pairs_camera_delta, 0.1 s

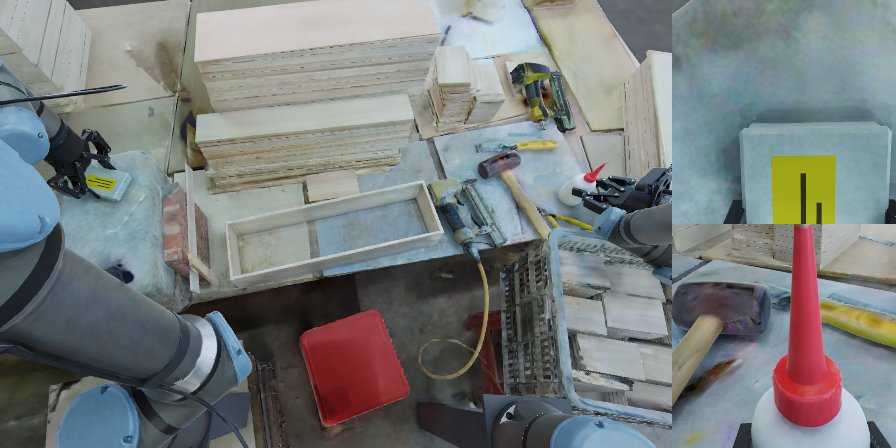R 680 -104 969, -52 -40 75, 79 -56 25, 54. L -519 -93 781, 3 42 90, 25 -88 40, 67. Camera 938, -3 -43 -90

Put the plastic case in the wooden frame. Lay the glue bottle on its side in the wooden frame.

R: position x=+0 y=+0 z=-1 rotation rx=+0.0 ry=+0.2 rz=-0.1 grip=-40 | L: position x=+0 y=+0 z=+0 grip=-40
